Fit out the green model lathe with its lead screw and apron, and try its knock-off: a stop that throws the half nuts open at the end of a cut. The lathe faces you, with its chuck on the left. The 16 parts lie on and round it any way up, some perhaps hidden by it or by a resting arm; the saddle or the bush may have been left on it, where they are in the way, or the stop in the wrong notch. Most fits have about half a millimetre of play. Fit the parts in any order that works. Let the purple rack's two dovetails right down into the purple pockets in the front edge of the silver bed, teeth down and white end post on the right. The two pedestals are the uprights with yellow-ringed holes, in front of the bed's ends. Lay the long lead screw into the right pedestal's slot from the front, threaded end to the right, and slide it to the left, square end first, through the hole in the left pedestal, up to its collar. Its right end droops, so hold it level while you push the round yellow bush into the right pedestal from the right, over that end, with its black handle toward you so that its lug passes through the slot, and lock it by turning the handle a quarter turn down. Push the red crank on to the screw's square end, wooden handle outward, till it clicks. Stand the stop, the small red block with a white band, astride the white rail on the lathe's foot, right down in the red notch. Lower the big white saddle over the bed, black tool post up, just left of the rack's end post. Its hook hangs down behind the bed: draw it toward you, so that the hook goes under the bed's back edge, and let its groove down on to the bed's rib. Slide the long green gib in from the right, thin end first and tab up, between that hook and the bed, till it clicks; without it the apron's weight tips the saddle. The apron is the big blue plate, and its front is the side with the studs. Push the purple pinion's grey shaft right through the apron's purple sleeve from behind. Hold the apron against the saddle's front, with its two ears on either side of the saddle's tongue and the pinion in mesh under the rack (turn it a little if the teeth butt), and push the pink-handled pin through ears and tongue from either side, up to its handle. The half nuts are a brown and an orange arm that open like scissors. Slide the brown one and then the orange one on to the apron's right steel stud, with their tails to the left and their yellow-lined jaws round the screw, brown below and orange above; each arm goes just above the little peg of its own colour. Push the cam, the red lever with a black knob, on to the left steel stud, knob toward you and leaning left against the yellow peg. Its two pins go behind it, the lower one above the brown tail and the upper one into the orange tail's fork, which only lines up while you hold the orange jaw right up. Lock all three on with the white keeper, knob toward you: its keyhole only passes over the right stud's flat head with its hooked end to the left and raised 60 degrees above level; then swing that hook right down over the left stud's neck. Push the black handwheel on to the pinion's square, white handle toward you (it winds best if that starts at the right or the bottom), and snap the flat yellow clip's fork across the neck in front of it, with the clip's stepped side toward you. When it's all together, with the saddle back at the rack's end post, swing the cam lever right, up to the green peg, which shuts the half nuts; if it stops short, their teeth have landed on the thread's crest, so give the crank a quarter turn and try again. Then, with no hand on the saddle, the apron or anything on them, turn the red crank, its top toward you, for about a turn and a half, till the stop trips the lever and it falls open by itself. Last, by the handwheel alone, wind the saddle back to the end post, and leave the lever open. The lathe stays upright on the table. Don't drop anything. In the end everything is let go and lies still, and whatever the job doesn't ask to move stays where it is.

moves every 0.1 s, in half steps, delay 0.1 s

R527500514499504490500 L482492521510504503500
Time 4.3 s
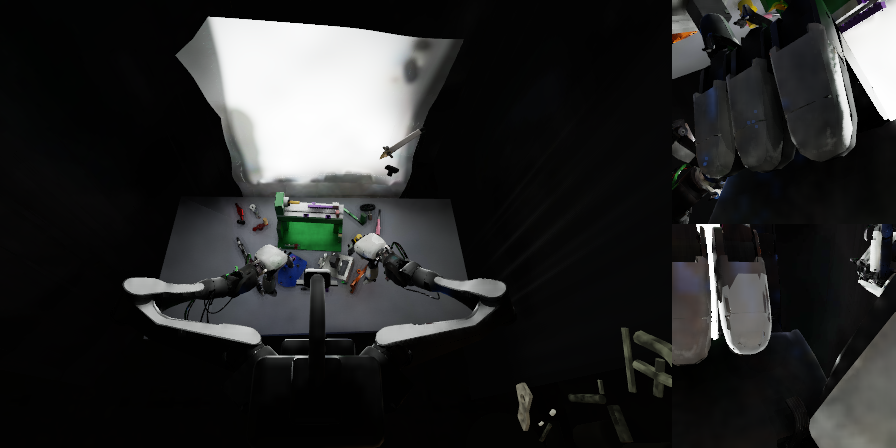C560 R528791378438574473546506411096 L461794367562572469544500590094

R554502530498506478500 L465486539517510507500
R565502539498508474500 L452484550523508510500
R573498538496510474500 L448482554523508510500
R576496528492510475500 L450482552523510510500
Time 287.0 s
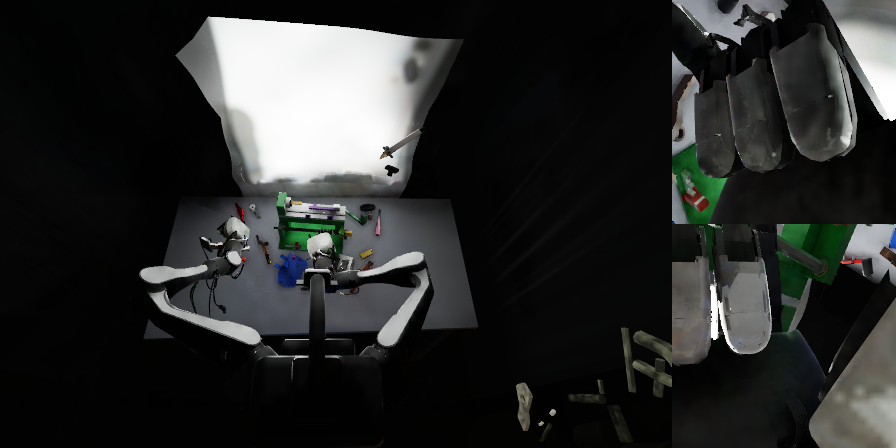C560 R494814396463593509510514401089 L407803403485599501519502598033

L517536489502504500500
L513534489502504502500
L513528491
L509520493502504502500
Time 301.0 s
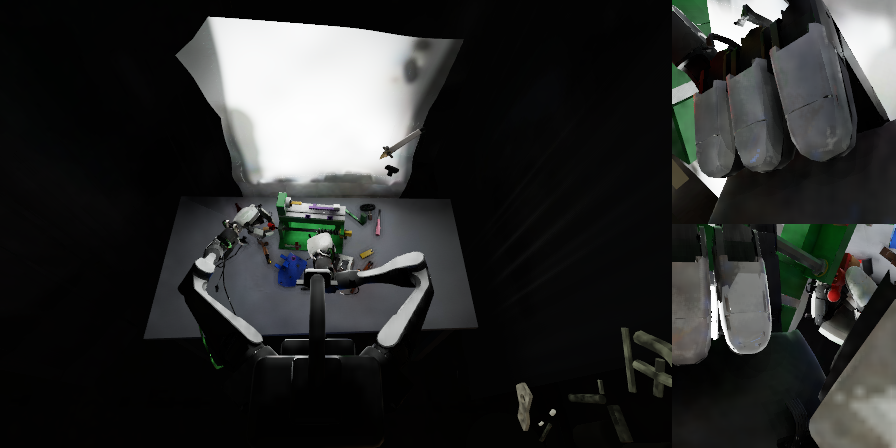C560 R494814396463593509510514401090 L445810427599515492510483598020

L502500498496500500490
L502500498492500499490
L504500500492500499490
L508500499492500499490
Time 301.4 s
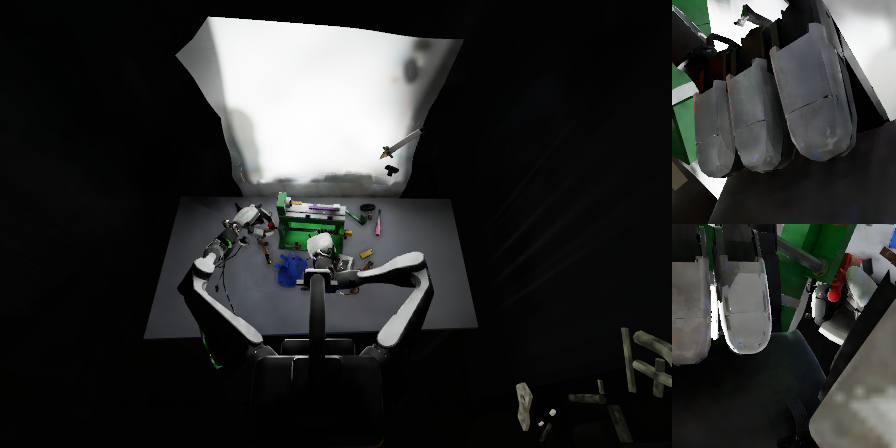C560 R494814396463593509510514401090 L445810427599515492510487599020

L506500500
L506500500
L506500498
L506500498
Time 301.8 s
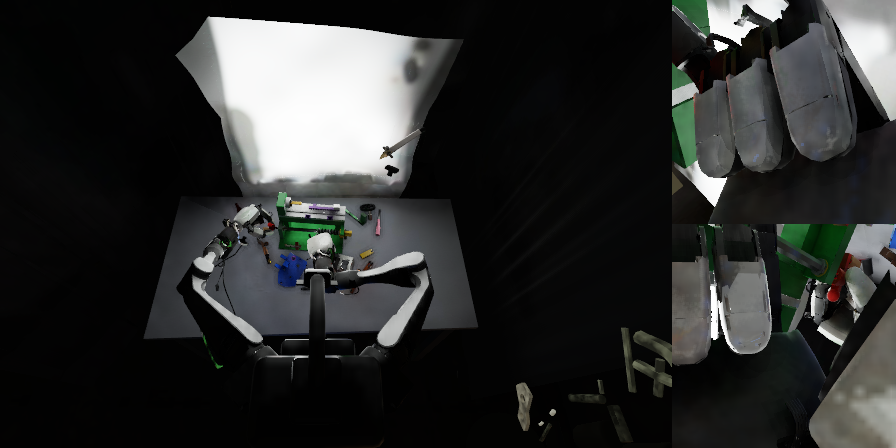C560 R494814396463593509510514401090 L445810427599515492510489599020

L506500498
L506500498
L506500498
L506500498
L504500498
L504500498
L504500498
L504500500
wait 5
L502498500488500501490
L502498498476500500490
L498498502472500502490
L498498504472500502490
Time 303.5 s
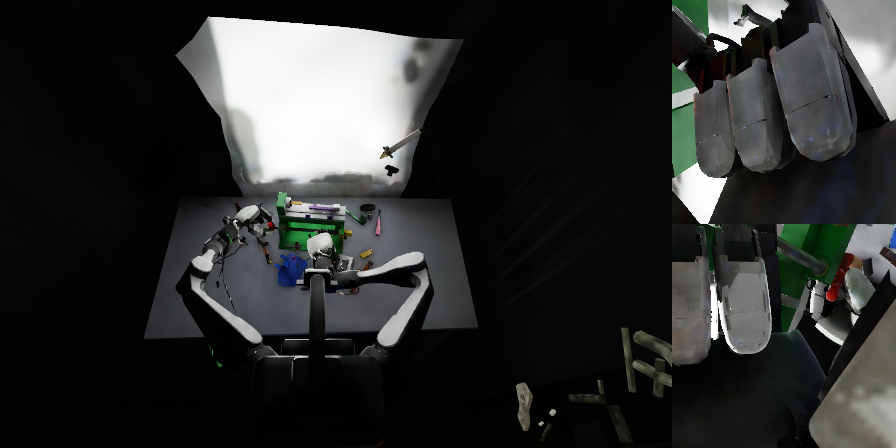C560 R494814396463593509510514401090 L445811427599514490509503600020

L498498504472500504490
L500498504474500504490
L500498504474500504490
L500500504472500502490
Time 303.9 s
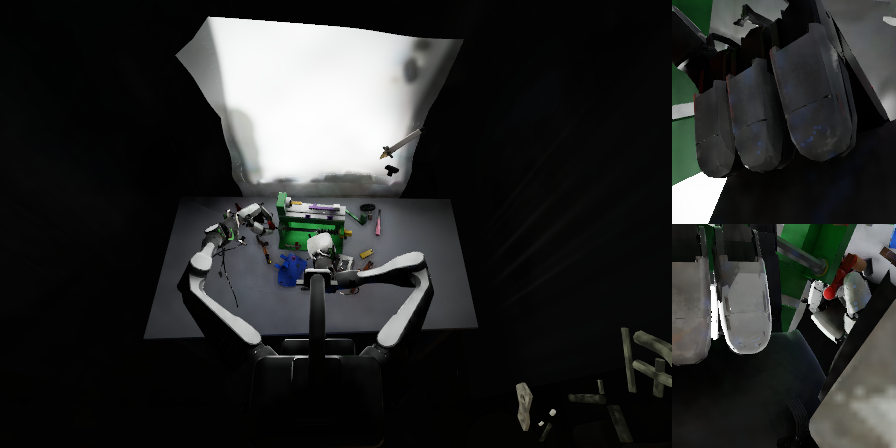C560 R494814396463593509510514401090 L445811427598513487509525596020

L500498502488500501490
L502498502504500500490
L502498500516498495490
L502498500525496494490
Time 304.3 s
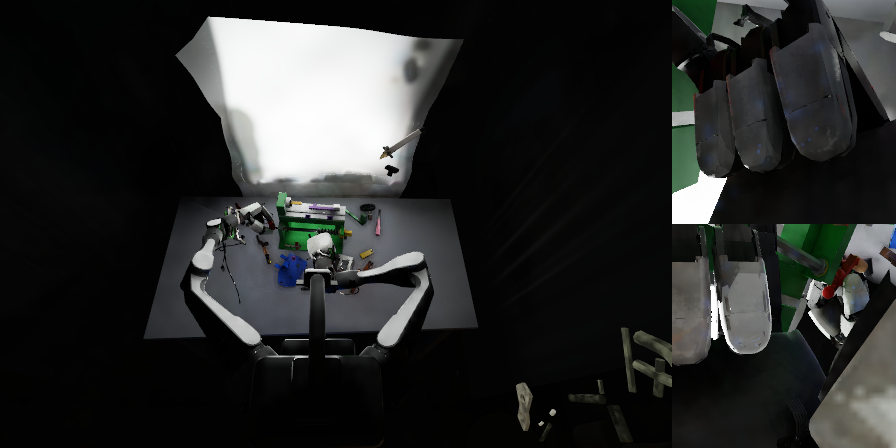C560 R494814396463593509510514401090 L445811427598515485511524596020

L504498498527496492490
L504498498525496492490
L506500498525498492490
L508500497527498492490
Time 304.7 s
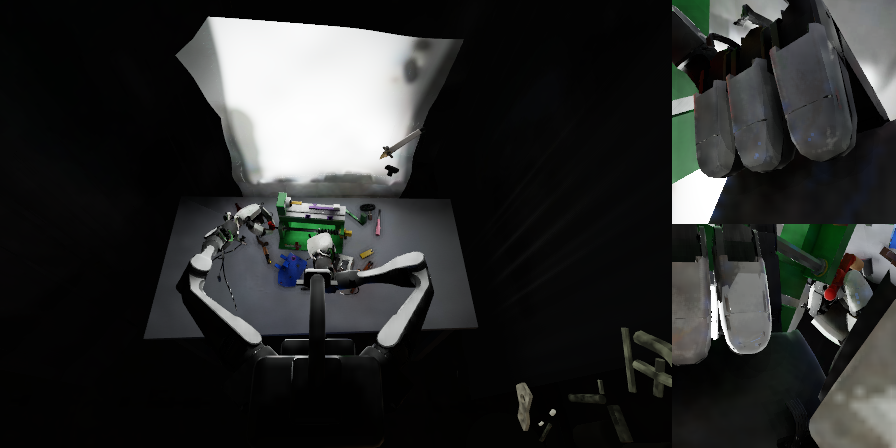C560 R494814396463593509510514401090 L445811427598515489511504599020

L506500498529498494490
L504500498529498494490
L506498498504500496490
L508500497480500498490
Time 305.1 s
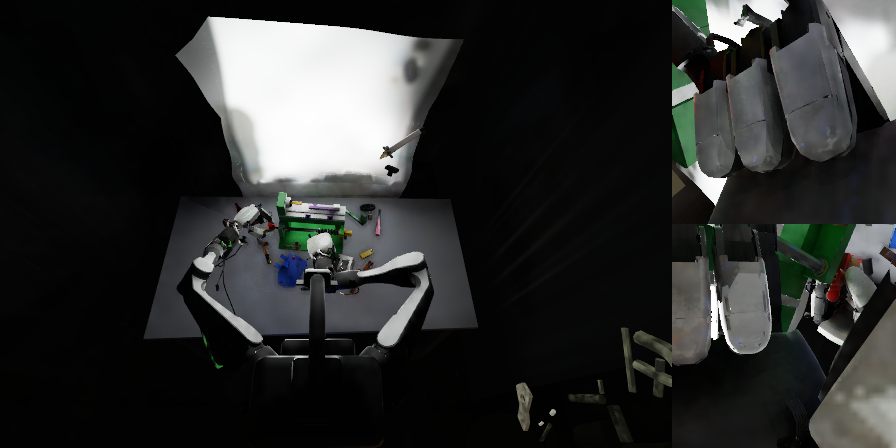C560 R494814396463593509510514401090 L445811427599514493509489599020

L506498498484500501490
L506496500
L508498499
L506498498
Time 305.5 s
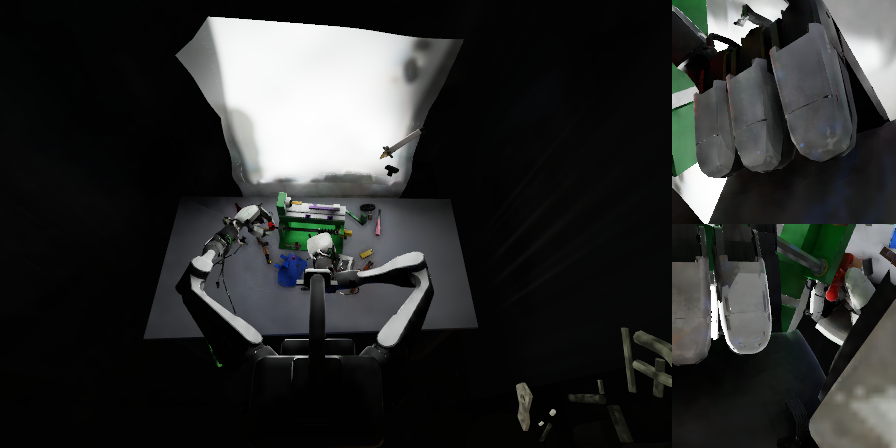C560 R494814396463593509510514401090 L445811427598515492509496600020

L506498498
L508500499
L506498498
L506498498
L506500498
L506498498
L506498498
L506500498
L506500498
L502498500486500499490
L498496502470498500490
L496498504470500502490
L496500504476500500490
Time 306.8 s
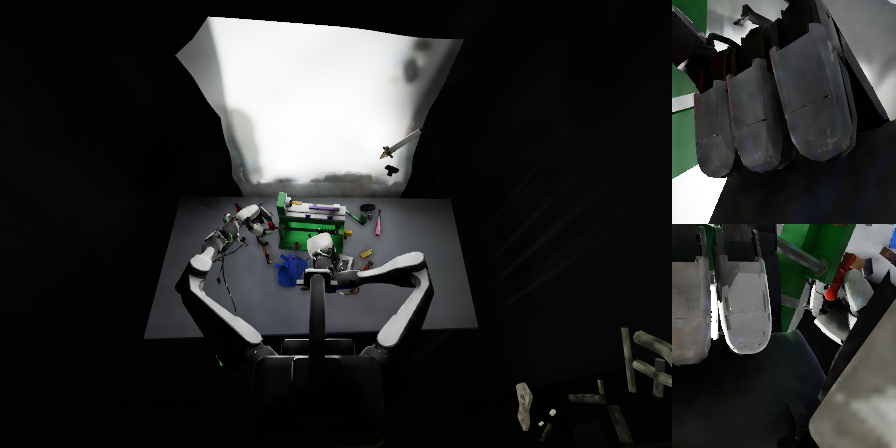C560 R494814396463593509510514401090 L445811427599513490508513599020

L490500503488500501490
L484500503
L486498501506500500490
L488498501512500499490
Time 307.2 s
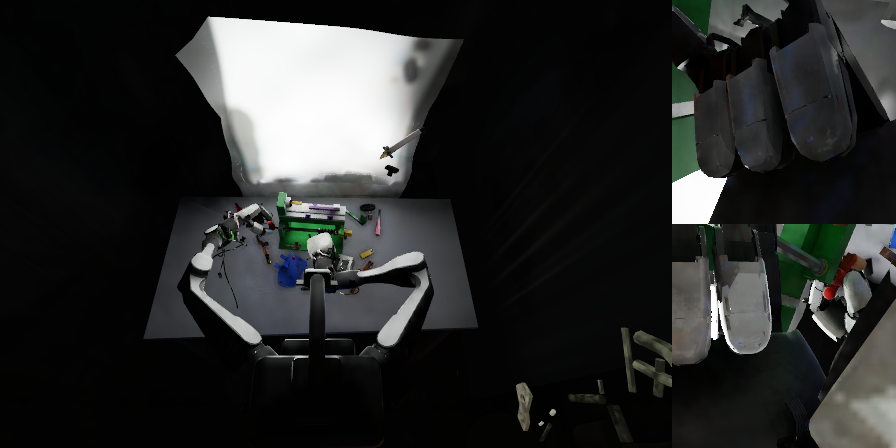C560 R494814396463593509510514401090 L445811427599512488509517598020

L490498501522498498490
L490500499532498497490
L494500498526496496490
L496500498518498497490
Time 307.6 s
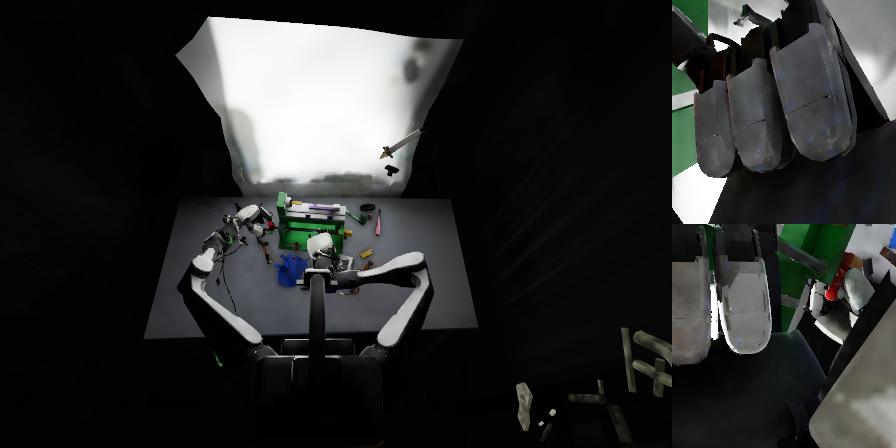C560 R494814396463593509510514401090 L445811427599512491509498600020

L496500498512500499490
L498500498508500499490
L498498498
L496498500
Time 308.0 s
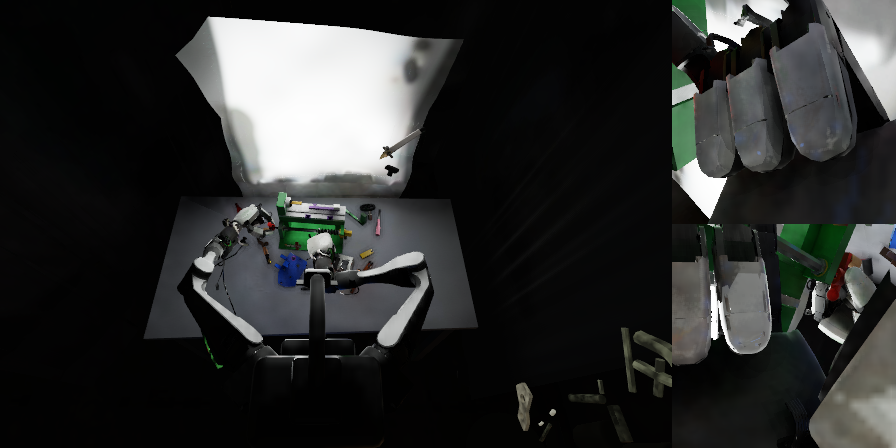C560 R494814396463593509510514401090 L445811427599512493508493599020

L498498500496500502490
L498498500494500502490
L500496502492500501490
L500498502490500501490
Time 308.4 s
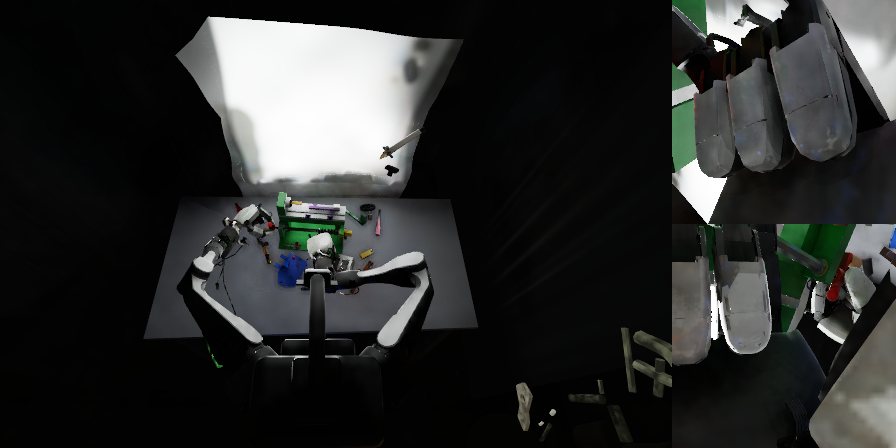C560 R494814396463593509510514401090 L445811427599512492508496600020

L500498502492500501490
L502498500
L504500500
L506502498504500498490
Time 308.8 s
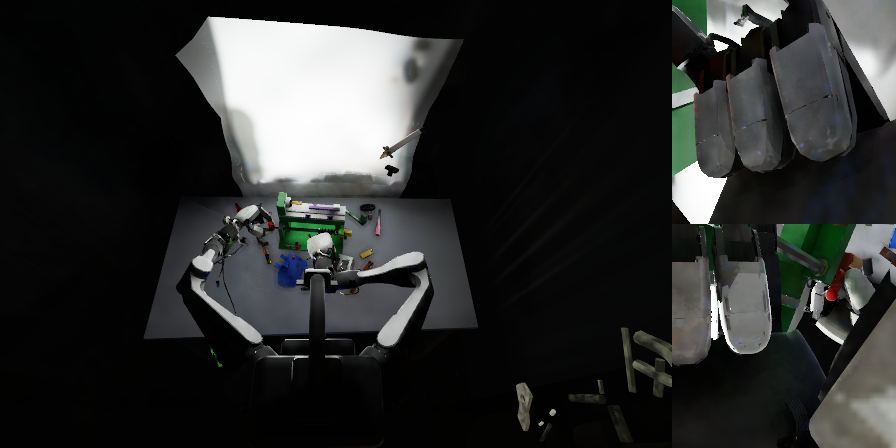C560 R494814396463593509510514401090 L445811427599513492509500600020

L508500499506500498490
L508500497506500496490
L508500499
L508500497
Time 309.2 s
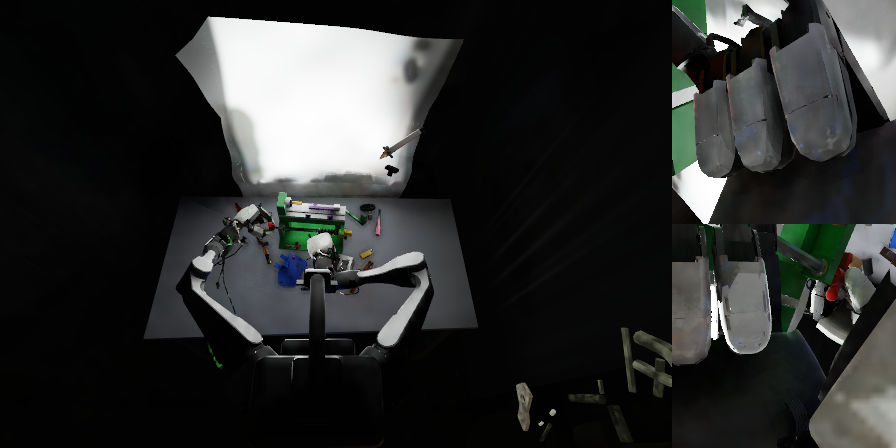C560 R494814396463593509510514401090 L445811427599513493508495600020

L506500498
L508500499
L508500497
L508500497
L506500498
L508500499
L508500497
L506500496
L508500497
L508500499
L506500498
L494500500
L484498501498502496490
L484498501
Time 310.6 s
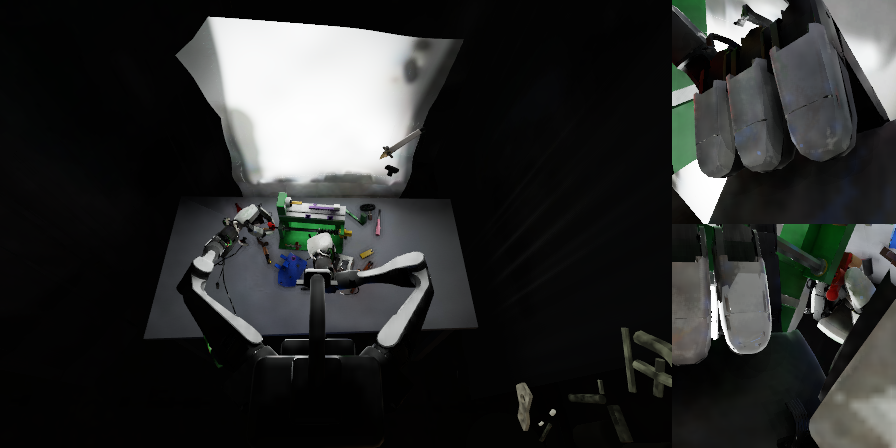C560 R494814396463593509510514401090 L445811427599510492509496600020

L486498501500500500490
L486498501
L484496503484498503490
L482494505467498505490
